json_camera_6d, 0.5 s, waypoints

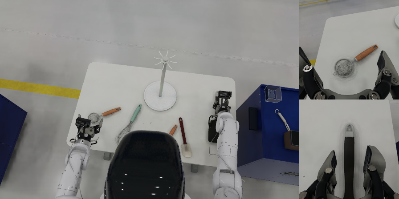R 427 14 1344, 12 -51 85, 99 13 -6, 50. L -306 93 1188, 15 -81 56, 97 22 6, 115. Camera 1292, 0 -41 -91
{"right": {"position": [0.427, 0.014, 1.344], "rotation": [0.077, -0.850, -0.521, 0.990, 0.126, -0.059], "gripper": 0.050}, "left": {"position": [-0.306, 0.093, 1.188], "rotation": [0.172, -0.535, -0.827, 0.973, 0.223, 0.059], "gripper": 0.115}}

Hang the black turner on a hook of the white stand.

{"right": {"position": [0.417, 0.048, 1.355], "rotation": [0.106, -0.954, -0.282, 0.990, 0.127, -0.058], "gripper": 0.041}, "left": {"position": [-0.306, 0.093, 1.188], "rotation": [0.172, -0.535, -0.827, 0.973, 0.223, 0.059], "gripper": 0.115}}
